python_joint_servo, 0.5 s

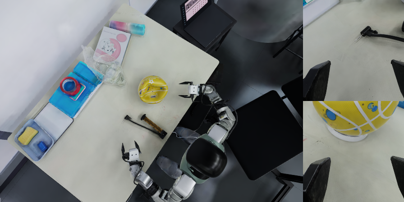R joints 5 -41 -24 15 15 -12 55, 264 -295 86, 82 41 -39, 53 -80 29, 64. L joints -7 36 0 -11 -8 17 -38, 324 135 102, 74 -56 -38, -66 -70 -26, 64. Camera 194 104 1284, 14 -20 -97, -82 -58 0
right.servo_j([0.086, -0.716, -0.416, 0.266, 0.269, -0.213, 0.955])
right.gripper.move(0.064)
left.servo_j([-0.130, 0.633, 0.001, -0.186, -0.141, 0.289, -0.661])
left.gripper.move(0.064)

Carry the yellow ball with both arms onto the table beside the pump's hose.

right.servo_j([-0.022, -0.780, -0.359, 0.334, 0.066, -0.334, 0.863])
right.gripper.move(0.063)
left.servo_j([-0.329, 0.613, -0.266, -0.266, 0.106, 0.411, -0.557])
left.gripper.move(0.063)
